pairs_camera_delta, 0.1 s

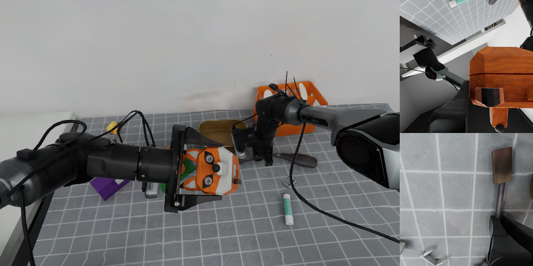R 186 77 722, 5 64 77, -11 -76 64, 6. L 25 66 397, 96 12 24, 7 -97 24, 82. Camera 616, -3 -66 -75

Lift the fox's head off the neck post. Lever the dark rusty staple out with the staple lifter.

R: position x=+5 y=+1 z=-1 rotation rx=-0.7 ry=+0.6 rz=+0.6 grip=-6 | L: position x=+0 y=+0 z=+0 rotation rx=+0.0 ry=+0.1 rz=+0.1 grip=-41
